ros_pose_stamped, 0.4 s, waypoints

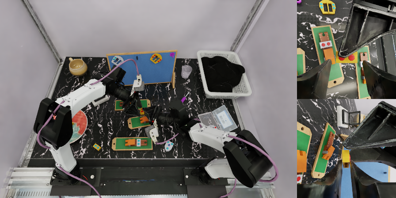R 273 -20 153, 24 92 -31, 32 22 92, 12. L 280 5 159, -22 -85 -49, -95 7 32, 56. Camera -124 -21 889, 54 -2 -84, 0 -100 2
right_pose: {position: {x: 0.2730, y: -0.0201, z: 0.1527}, orientation: {x: 0.205, y: 0.781, z: 0.589, w: 0.002}}
right_gripper: {position: 0.0115}
left_pose: {position: {x: 0.2802, y: 0.0053, z: 0.1591}, orientation: {x: 0.644, y: -0.574, z: 0.231, w: 0.451}}
left_gripper: {position: 0.0561}

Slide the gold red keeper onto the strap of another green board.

right_gripper: {position: 0.0004}
left_pose: {position: {x: 0.2810, y: 0.0021, z: 0.1591}, orientation: {x: 0.641, y: -0.573, z: 0.233, w: 0.454}}
left_gripper: {position: 0.0564}
